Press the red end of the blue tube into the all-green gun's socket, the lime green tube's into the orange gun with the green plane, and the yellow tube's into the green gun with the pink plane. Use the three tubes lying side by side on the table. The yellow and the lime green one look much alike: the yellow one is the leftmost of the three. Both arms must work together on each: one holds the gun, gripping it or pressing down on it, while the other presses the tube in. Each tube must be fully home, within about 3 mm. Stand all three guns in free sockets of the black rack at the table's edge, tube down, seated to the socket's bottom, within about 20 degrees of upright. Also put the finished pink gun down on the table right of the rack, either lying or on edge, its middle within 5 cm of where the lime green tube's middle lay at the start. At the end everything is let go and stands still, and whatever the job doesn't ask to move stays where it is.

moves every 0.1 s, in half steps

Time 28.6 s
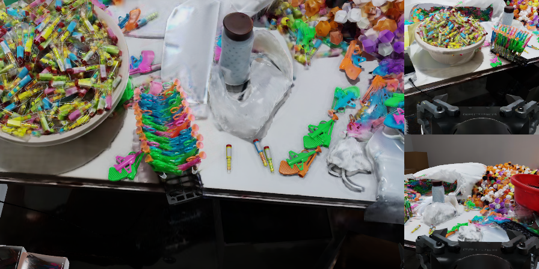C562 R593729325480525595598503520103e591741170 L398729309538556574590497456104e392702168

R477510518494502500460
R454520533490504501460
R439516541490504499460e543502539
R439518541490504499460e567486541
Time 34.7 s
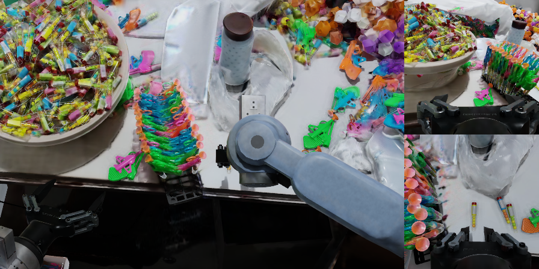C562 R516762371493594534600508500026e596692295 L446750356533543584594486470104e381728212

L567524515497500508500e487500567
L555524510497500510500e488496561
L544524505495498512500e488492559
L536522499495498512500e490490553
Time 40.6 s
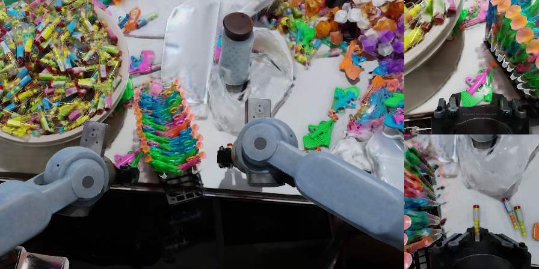C562 R515770374486593533599515501008e597687295 L458773371509590543598500479057e384683283

R502484494502498502493 L503510490
R502484494502498504493 L503510490
R502486494 L503510490e505478508
R498490496502498502493 L503510492e507474510
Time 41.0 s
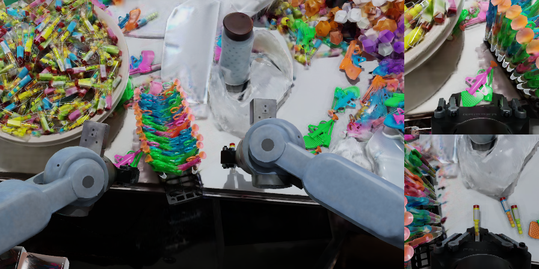C562 R516768373484593534599516501008e600686294 L458773371509590543598500480057e384681284

R498494494502498504493 L503506488
R500496496 L503502486
R502498494502498504493 L501500486
R498500494 L499496490e500478500
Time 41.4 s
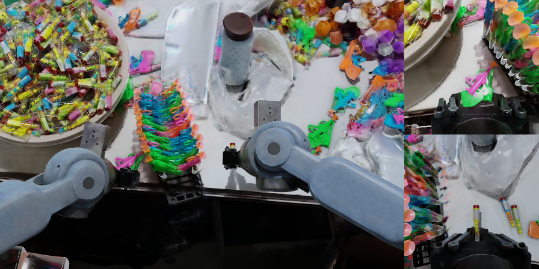C562 R516766372481592535598519502008e602686293 L458773370509590542598500479057e384678284

R502502494502498504493e512490493 L499494492e500472500
R498500494e510488495 L500492494
R506498496502498502493 L504492494
R500498494 L502492494
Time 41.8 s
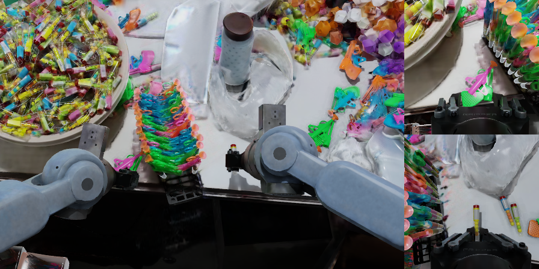C562 R516766371479591536598521504008e604685291 L458772368509591542598500479057e384675284

R502500494502498502493 L500492494e500478496
R500500494 L500490494e500474498
R502500494502498504493 L500490494
R500500494 L504490494
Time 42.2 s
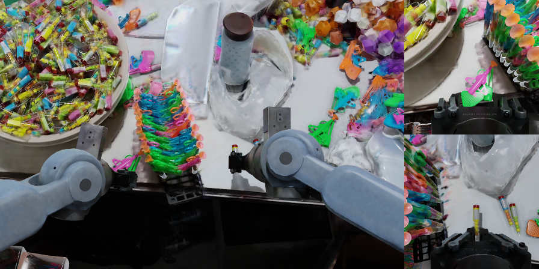C562 R517766371477590537597523505008e606685290 L458770367509591542598500479057e384672283

R500502494e506488498 L502496496
R496500496e500486500
Le502486500
R496500498 Le502486500
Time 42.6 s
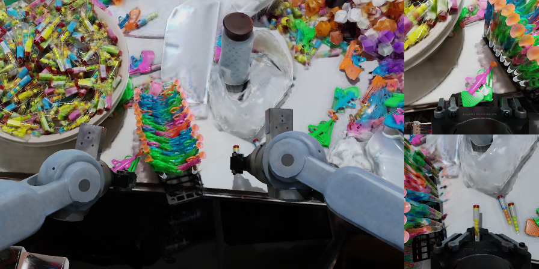C562 R518766371477590538597523505008e607684290 L457770367509591541598500479057e384671283

R496500496
R496500496 L504500498
R496500498 L504500498
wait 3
R500500496502498504493 L503496490504500496490
R504500494505496508493 L502492478506500494490
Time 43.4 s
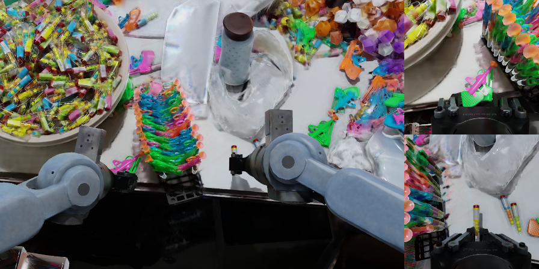C562 R517766370474589538597525506008e608684289 L458769366511590543598498479057e383671281

R511502489503496508493 L498492470503500492490
R507500487502498506493 L500492470503500492490
R505498490504498506493 L498492472503500492490
R503500490505496508493e521490484 L502492472504500494490e482494471
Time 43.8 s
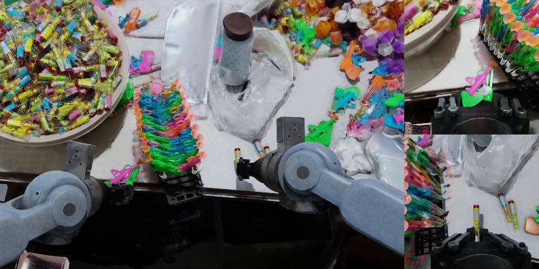C562 R518766368469586540595530509008e613685285 L458768360516588545598493479057e378672274

R507502491505496508493e519488485 L500494474506500494490e484494471
R510500493504498504493 L504496472505500492490
R507500491502498504493 L502498470503500490490
R505498490502496506493 L504496470503500490490
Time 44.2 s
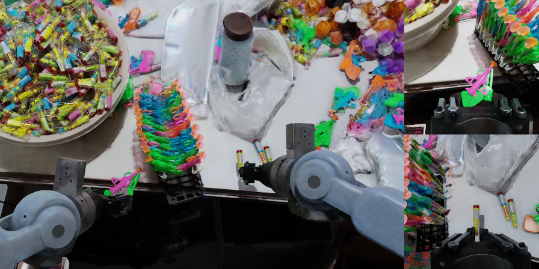C562 R520765367464584542593534512008e616684282 L459766355521585549597488479057e374672268

R509502489504498506493 L502498468505500492490
R507502489504498506493 L503500466505500492490
R501502490502496506493 L504502470501500492490
R505502490502496506493e515492485 L510500477501502492490
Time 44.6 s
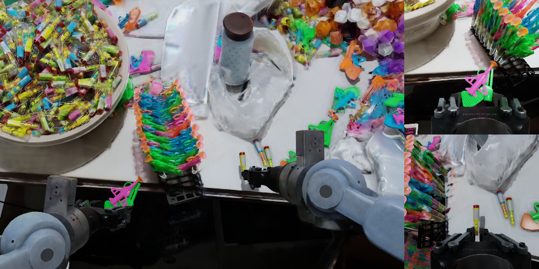C562 R521765366460581543591538515008e620684278 L460765350527582551596482478057e370674261

R507502489505496508493e519492481 L517498481505504490490
R511500489505498508493 L520498478505504488490
R511500489505498508493 L520500476503502488490
R509502487505496508493 L520498478503504488490
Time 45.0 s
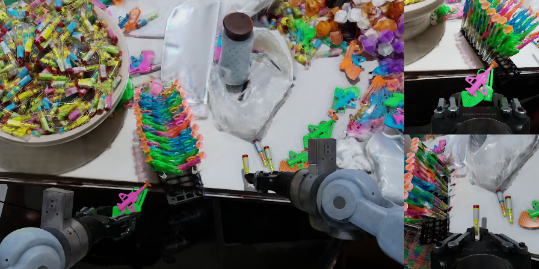C562 R522765364454576545589542518008e624684274 L465764346535577553593475474057e369675257

R509502487502496506493 L523498486503504490490
R507502489502498506493 L524498496501504492490
R505502490504498506493 L528498498501506492490
R505504490504498506493 L526498500503506492490
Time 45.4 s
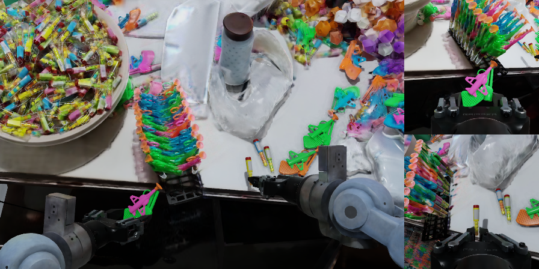C562 R524764363450573547586546521008e627685269 L470763345543573553590469470057e369675256

R505504488502496506493 L526500500503506492490
R507504489502496506493 L526500500501504492490
R507502491502498506493 L522500500502504494490
R507504489502498506493 L522500502502504494490
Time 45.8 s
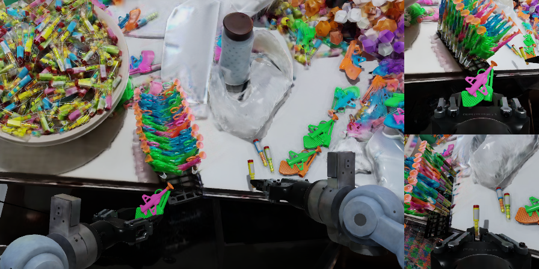C562 R525764361446569547584549524008e629685266 L476762345549569553587464466057e369676258

R505502490502498506493e509494487 L524500504502504494490
R507504491502498504493e507494487 L526498504502504494490
R508500493504498504493 L526498504504504494490
R508498493504498506493 L527496506503504492490
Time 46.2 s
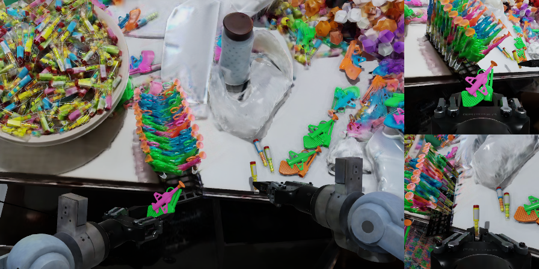C562 R526764360442566548581552527008e631685263 L482761345554565553584460463057e370676261

R507504487502498506493 L526498504501506492490
R507504489502498506493 L527498506502504494490
R503504492 L516498505e503514508
R506504494500498504493 L518498505502502496490e503514508
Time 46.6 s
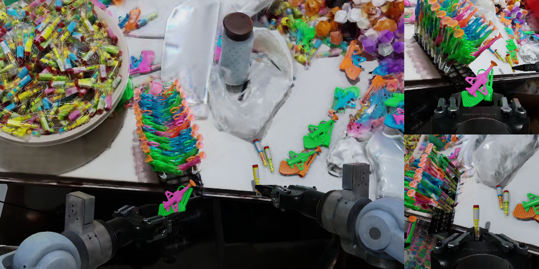C562 R527764359440563549579554529008e632686261 L486761346558563552581458460057e371677263

R506500494502498504493 L523498506504502494490
R512504493502500504493 L527498508504500494490
R507502491504498506493 L527496508502500494490
R507504489502498506493 L527496508501502492490
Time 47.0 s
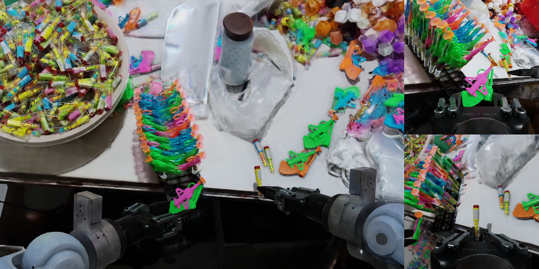C562 R528764358436559549576556532008e633686258 L492759347562558553578454459057e373679267

R507504489502498506493 L527496510503502492490
R507502491504498506493 L527500508502500494490
R508506493 L516500505
R506506494500498502493 L517498507502498496490
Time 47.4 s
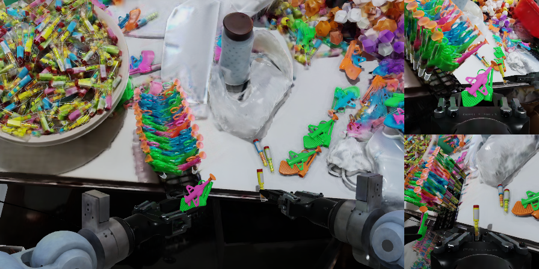C562 R529764356434556550574558534008e634687256 L497759348564555553576451458057e375679270

R506502494502498504493 L521498512504496496490
R512504493502498506493 L527500510502498496490
R509504491502498506493 L527498510502498494490
R512504495502498504493 L525496512502496494490
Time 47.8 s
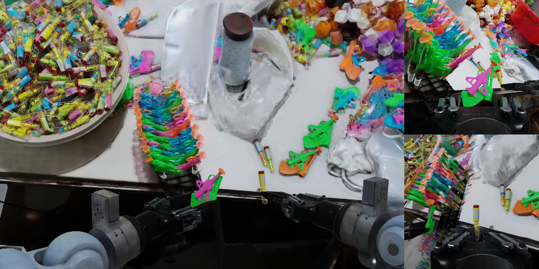C562 R529763355430552549570561537008e635687254 L502758351566551555575449458057e377681275

R510504493502498504493 L527498510502496494490
R512504493504500506493 L527498512502498494490e513520517
R508504493 L515502507e507518508
R508506493500498502493 L513500511502496498490
